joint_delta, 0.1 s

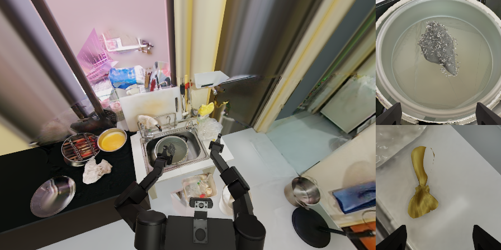R joints -49 10 45 -64 -30 -51 66, 633 -159 96, 55 -16 -82, -30 -96 -1, 60. L joints 29 -35 -41 98 40 30 -54, 520 229 94, 70 -9 -71, -14 -99 0, 67. Camera -76 65 1231, 63 1 -78, 5 -100 3

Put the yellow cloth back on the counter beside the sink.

done
